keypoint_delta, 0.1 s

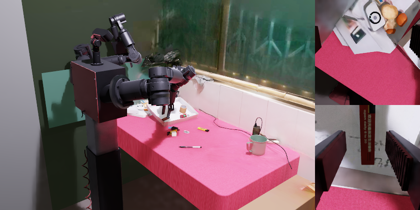R 59 799 1989, -13 97 22, 67 25 -70, 43. L -235 503 2192, 22 95 20, 95 -17 -25, 86. Camera 861, 0 34 94, 100 0 0

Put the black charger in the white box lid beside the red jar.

R501492498498499504504501498 L498500502501500500501500501
